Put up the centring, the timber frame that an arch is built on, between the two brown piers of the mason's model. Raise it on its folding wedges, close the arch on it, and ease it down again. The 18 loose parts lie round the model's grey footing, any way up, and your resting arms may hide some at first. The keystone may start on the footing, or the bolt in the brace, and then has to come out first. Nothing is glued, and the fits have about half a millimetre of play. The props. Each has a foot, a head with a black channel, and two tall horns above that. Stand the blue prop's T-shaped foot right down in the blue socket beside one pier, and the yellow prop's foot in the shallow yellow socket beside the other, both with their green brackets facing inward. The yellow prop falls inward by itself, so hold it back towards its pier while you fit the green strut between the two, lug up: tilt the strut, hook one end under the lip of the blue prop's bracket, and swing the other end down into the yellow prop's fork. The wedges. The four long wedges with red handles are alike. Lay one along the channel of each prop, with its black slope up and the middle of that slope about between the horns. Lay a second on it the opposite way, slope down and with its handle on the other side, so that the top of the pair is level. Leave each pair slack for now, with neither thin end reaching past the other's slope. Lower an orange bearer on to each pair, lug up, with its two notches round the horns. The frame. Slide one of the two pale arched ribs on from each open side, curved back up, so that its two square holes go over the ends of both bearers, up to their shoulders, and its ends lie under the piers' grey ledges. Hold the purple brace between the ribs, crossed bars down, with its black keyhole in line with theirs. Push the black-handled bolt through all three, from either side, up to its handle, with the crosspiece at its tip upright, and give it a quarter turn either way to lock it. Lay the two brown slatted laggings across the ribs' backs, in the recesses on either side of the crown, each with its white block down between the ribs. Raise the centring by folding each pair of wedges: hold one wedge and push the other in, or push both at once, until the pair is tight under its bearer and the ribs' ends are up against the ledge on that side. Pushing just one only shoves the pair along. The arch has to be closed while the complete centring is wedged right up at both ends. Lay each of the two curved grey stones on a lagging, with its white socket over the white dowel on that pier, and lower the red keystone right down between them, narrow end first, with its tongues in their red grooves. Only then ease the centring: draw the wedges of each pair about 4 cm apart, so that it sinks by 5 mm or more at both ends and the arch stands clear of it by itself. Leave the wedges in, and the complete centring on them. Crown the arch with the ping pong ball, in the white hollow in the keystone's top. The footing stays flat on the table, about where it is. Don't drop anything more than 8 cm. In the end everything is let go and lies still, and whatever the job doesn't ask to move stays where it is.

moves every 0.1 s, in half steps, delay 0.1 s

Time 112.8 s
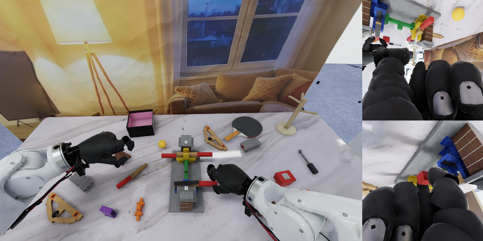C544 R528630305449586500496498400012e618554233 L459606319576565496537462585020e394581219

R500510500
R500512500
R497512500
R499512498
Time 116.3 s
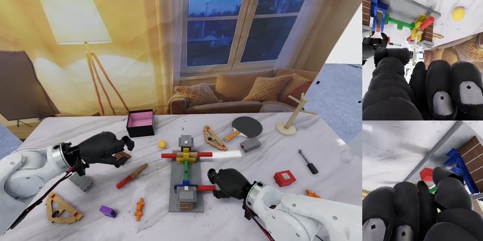C544 R529636305449586500496498400020e617556233 L459606319576565496537462585020e394581219

R521458502
R512472504
R501488502
hold
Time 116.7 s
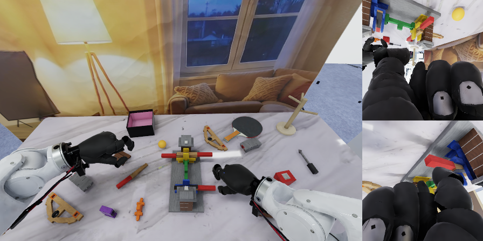C544 R533630305449586501496498400020e619553230 L459606319576565496537462585020e394581218

hold
hold
R480482502502496496500 L492490479496494498500
R460466506504490492500 L484480457490490497500
R441452510507484493500 L479478439489490498500
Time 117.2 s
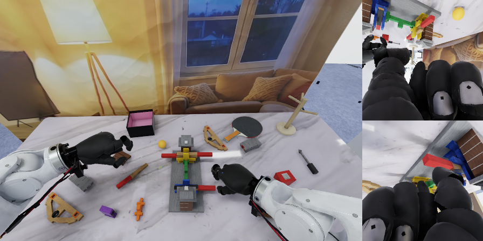C544 R531629305451587500498498400020e619552232 L458604317577563497533463587020e392579215

R438452512507484490500 L481478435489490498500
R439456511507484490500 L483480438489490498500e454434442
R436462511507482490500 L483480438488490496500e458426444
R432466511507482490500 L481480432486490498500
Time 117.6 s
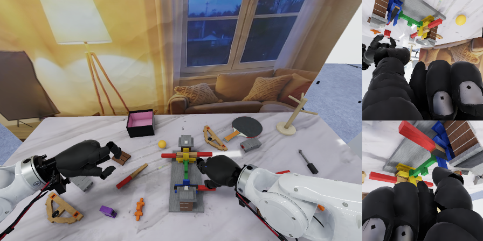C544 R519621307458591498509502400020e616552238 L454598306580561499524469592020e384569202

R429468511507482490500 L483480434486490498500
R429476511506482488500 L483480438488490496500
R429484514508482487500 L483482441488490496500
R430488513508482487500e451512549 L482480444488490496500
